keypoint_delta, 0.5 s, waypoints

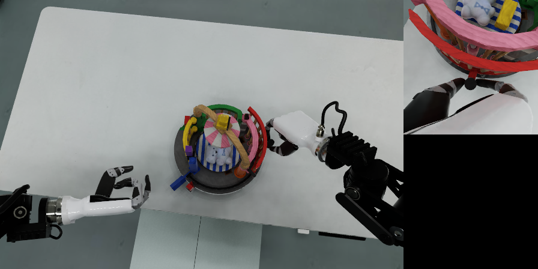R 159 735 199, -48 86 -15, -31 -1 95, 14, tips -25 138 199, -32 171 214, -39 127 163, -60 130 156, -82 134 150. L -153 679 116, 38 48 79, 86 13 -49, 33, tips 28 113 189, 30 181 200, 37 127 148, 58 132 142, 80 136 135. Camera 773, -1 96 29, 100 1 0

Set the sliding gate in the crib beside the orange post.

R500500500506501479493500520t500497502i500509500m500500500l500500500 L500500500505500497497499502t500501500i500499500m500500500
